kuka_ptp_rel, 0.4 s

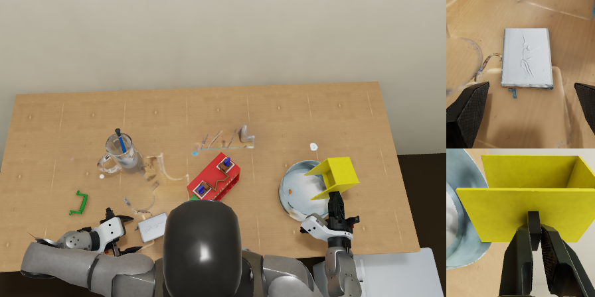R joints 47 -37 -18 -25 -23 -10 -15, 191 -313 157, 98 -14 -13, 7 -35 93, 9. L joints -50 85 -126 18 -53 -59 -22, 145 205 38, 25 -73 -64, -94 -34 2, 77. Camera -42 -15 1046, 39 -3 -92, -4 -100 1

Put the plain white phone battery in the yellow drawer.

R: PTP_REL {A1 0.01, A2 0.01, A3 0.00, A4 -0.10, A5 0.01, A6 0.00, A7 0.01}
R: GRIP(0.0)
L: PTP_REL {A1 2.08, A2 -4.87, A3 0.75, A4 2.83, A5 0.09, A6 0.85, A7 2.88}
L: GRIP(75.6)
